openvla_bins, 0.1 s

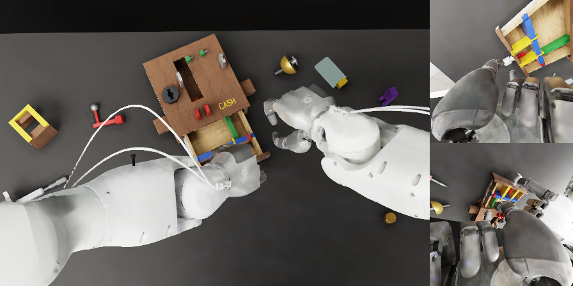R 113 -29 933, -21 25 94, 14 96 -23, 15, tips -46 -80 192, -42 -100 191, -23 -75 100, -5 -78 94, 15 -85 83. L 44 73 965, -8 5 100, 86 -51 9, 26, tips -42 80 195, -40 114 195, -17 77 102, 2 78 96, 21 80 84. Camera 1026, 0 -23 -97

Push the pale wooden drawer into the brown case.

128 128 128 128 128 128 46 128 128 128 128 128 128 128 128 128 128 128 128 128 128 128 130 128 130 132 126 133 74 128 128 128 128 128 128 128 128 128 128 128 128 128 128 128
